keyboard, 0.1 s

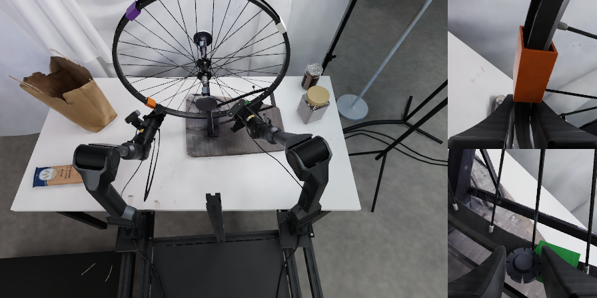R 51 871 630, -28 54 80, 70 -45 55, 28. L -284 840 619, 18 17 97, 72 -70 -1, 13. Camera 1021, -2 89 46, 100 2 0

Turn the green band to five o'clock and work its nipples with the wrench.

R> i1 e1 x28 L> x4
